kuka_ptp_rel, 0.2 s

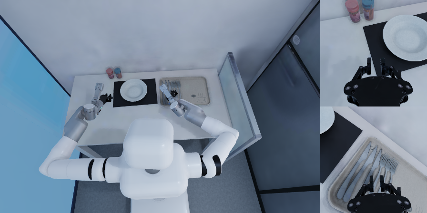R joints 49 38 -70 -99 54 42 -38, 572 -118 80, 83 10 -55, 40 -79 47, 15. L joints -19 67 27 -107 -74 33 15, 533 323 130, 80 -17 -58, -20 -98 0, 20. Camera -121 -30 1165, 47 -1 -88, -3 -100 -1

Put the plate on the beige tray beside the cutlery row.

R: PTP_REL {A1 2.26, A2 -2.33, A3 -6.39, A4 -1.12, A5 -9.84, A6 1.95, A7 2.73}
R: GRIP(13.9)
L: GRIP(20.5)
